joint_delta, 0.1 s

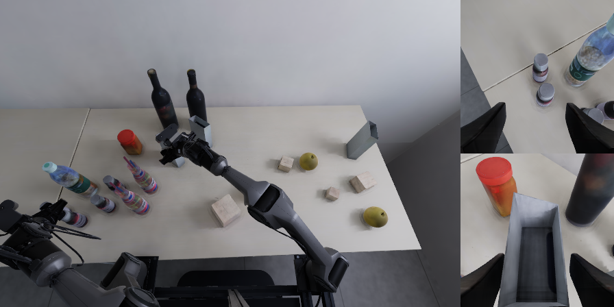R joints 50 147 -135 0 35 1, 433 217 134, 49 57 -66, 76 -65 0, 67. L joints 60 52 -41 0 45 2, 124 515 237, 34 55 -76, 85 -52 0, 64. Camera -3 9 861, 48 -3 -88, -1 -100 2

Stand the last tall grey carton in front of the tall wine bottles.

R500468542500478500501 L500500500500500500501
